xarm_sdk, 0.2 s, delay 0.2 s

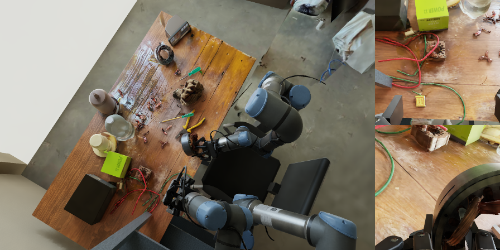R 379 100 59, 71 54 -45, 68 -69 25, 33. L 371 307 425, 49 0 -87, 0 -100 0, 88. Camera 326 250 1440, 10 -20 -98, -90 -44 -1
right.set_servo_cartesian([379.0, 99.8, 58.5, 151.1, -59.0, 69.9])
right.set_gripper_position(317)
left.set_servo_cartesian([371.3, 307.1, 424.7, 179.8, -29.3, 0.2])
left.set_gripper_position(850)

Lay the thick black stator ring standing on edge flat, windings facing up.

right.set_servo_cartesian([375.5, 113.3, 65.0, 170.2, -44.6, 56.9])
right.set_gripper_position(0)
